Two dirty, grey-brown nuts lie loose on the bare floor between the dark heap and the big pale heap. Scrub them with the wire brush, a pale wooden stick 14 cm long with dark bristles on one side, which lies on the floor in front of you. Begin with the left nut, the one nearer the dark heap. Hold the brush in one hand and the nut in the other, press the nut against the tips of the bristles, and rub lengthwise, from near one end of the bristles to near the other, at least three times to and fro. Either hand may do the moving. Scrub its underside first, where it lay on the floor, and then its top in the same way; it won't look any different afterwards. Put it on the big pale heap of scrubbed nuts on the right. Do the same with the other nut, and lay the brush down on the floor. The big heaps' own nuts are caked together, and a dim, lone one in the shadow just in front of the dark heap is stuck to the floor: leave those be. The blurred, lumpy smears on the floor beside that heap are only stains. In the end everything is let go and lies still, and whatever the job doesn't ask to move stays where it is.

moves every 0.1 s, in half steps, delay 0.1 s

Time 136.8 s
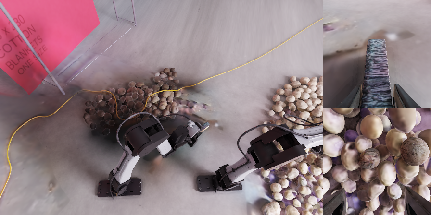C557 R653691318523597506576486437061 L547729361574539554559499419038

L502490504
L505486506
L505486506
L492486497500500502500
L481484488495500507500
L465450476497500506500
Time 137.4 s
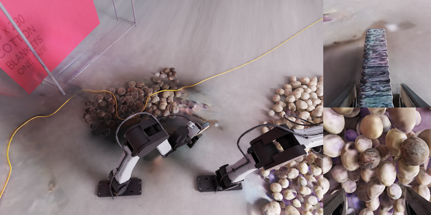C557 R653691318523597506576486437061 L546729361573542553559499419044

L450426463
L445418460500500502500
L448422466502500500500
L459456472500500500500
L468484479
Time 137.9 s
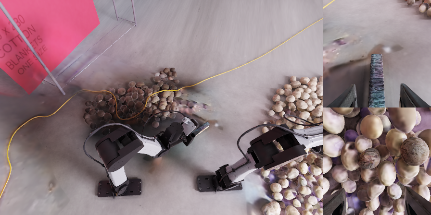C557 R653691318523597506576486437061 L539708355575537555559499419044

L480510486495500507500
L487520489495500507500
L491524493497500506500
L491522495
L494516497
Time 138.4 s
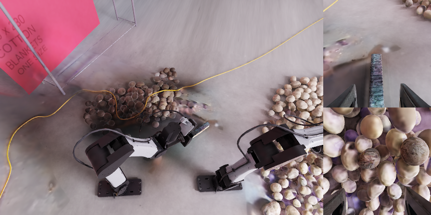C557 R653691318523597506576486437061 L537705354575538554559499419044

L494516497
L494514497
L496510498
L498504502
hold
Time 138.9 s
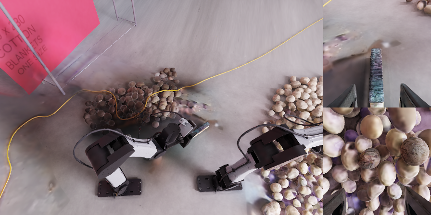C557 R653691318523597506576486437061 L536707353574540554559499419044

hold
hold
hold
hold
hold
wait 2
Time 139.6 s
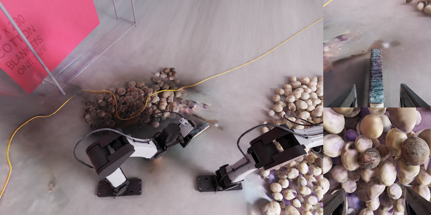C557 R653691318523597506576486437061 L536708353575540554559499419044

hold
hold
hold
hold
